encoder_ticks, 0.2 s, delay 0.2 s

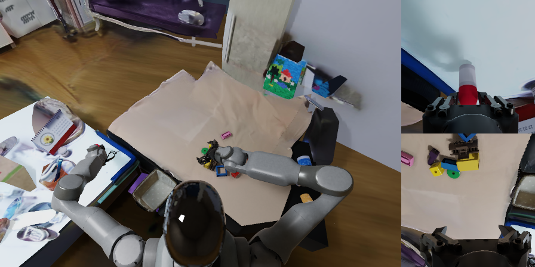R joints -114 -47 87 119 -74 29 -18, 511 -4 243, 55 45 -71, -79 56 -25, 96. L joints 151 31 -78 -56 52 -6 20, 651 683 3, 60 41 -68, -52 85 6, 35. Camera -92 -14 1265, 57 2 -82, 3 -100 0
752,1514,3043,3405,1205,2382,1843,96,3764,2397,1162,1411,2637,1984,2279,35

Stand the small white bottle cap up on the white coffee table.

752,1514,3043,3405,1205,2382,1843,96,3788,2408,1160,1431,2628,1996,2269,0
